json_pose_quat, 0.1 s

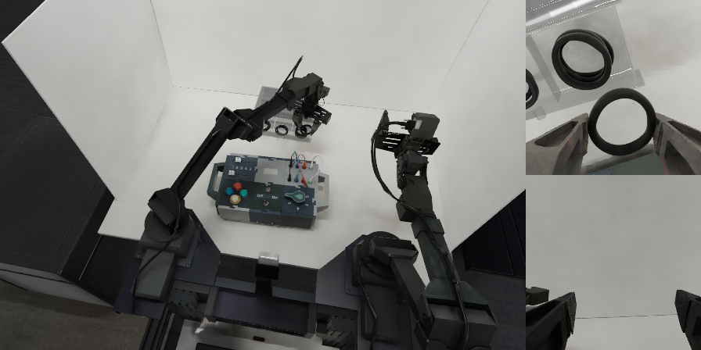R 293 -285 373, 100 4 -3, 4 -100 -6, 67. L 459 -56 112, -2 1 -100, -40 -92 0, 42. Camera -340 -30 976, 55 9 -83, 16 -99 0
{"right": {"position": [0.293, -0.285, 0.373], "rotation": [0.036, -0.717, 0.006, -0.696], "gripper": 0.067}, "left": {"position": [0.459, -0.056, 0.112], "rotation": [0.001, -0.979, 0.205, 0.010], "gripper": 0.042}}

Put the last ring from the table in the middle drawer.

{"right": {"rotation": [0.037, -0.716, 0.006, -0.697]}, "left": {"position": [0.481, -0.024, 0.125], "rotation": [-0.003, -0.987, 0.158, 0.005], "gripper": 0.024}}
